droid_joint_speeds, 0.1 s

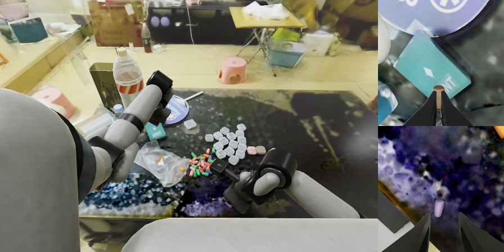R joints 9 45 -36 -148 28 89 11, 305 -74 46, 17 19 -97, 76 -65 1, 31. L joints -28 10 -20 -79 -8 84 -23, 602 190 68, 25 8 -97, -37 -91 -17, 4. Torso joints 281. Base. Camera 64 59 611, 70 0 -72, 0 -100 0

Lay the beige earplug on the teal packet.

[0.00, 0.00, 0.00, 0.00, 0.00, 0.00, 0.00, 0.65, -0.14, -0.17, 0.18, 0.39, 0.10, -0.11, 0.22, 0.96, 0.000, 0.000, 0.000, 0.00]
